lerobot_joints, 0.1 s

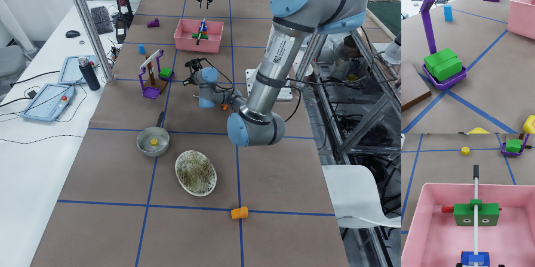R joints 71 -99 95 -22 154 -20, 410 -540 209, 7 56 -82, 99 -11 1, 44. L joints -27 -119 -79 -161 -91 -23, 481 61 69, 41 -61 -67, -83 -56 0, 36. Camera 366 1136 1015, 2 -59 -81, -100 -4 0
{"right_j1.pos": 70.8, "right_j2.pos": -99.3, "right_j3.pos": 95.5, "right_j4.pos": -22.5, "right_j5.pos": 153.7, "right_j6.pos": -20.2, "right_grip.pos": 50, "left_j1.pos": -26.6, "left_j2.pos": -119.3, "left_j3.pos": -78.9, "left_j4.pos": -160.8, "left_j5.pos": -91.0, "left_j6.pos": -23.2, "left_grip.pos": 41}

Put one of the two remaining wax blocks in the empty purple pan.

{"right_j1.pos": 70.8, "right_j2.pos": -99.3, "right_j3.pos": 95.5, "right_j4.pos": -22.5, "right_j5.pos": 153.7, "right_j6.pos": -20.2, "right_grip.pos": 50, "left_j1.pos": -36.7, "left_j2.pos": -121.3, "left_j3.pos": -71.8, "left_j4.pos": -166.4, "left_j5.pos": -101.9, "left_j6.pos": -21.9, "left_grip.pos": 0}
